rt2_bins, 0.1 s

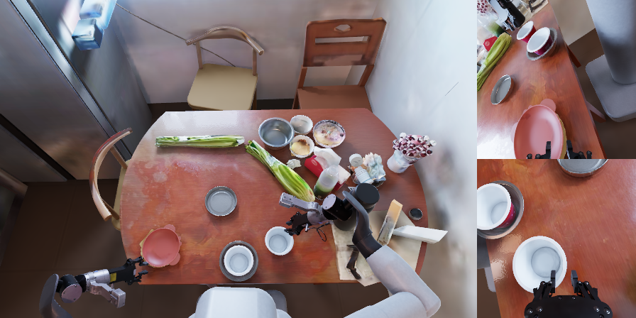R 384 -210 91, 4 52 -85, 92 -35 -17, 26. L 258 349 78, 29 -71 -65, -82 16 -54, 26. Camera 53 -20 1241, 49 -1 -87, -5 -100 -2

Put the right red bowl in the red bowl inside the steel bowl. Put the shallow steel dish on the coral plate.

0 128 128 128 128 128 128 160 130 127 128 126 128 130 158
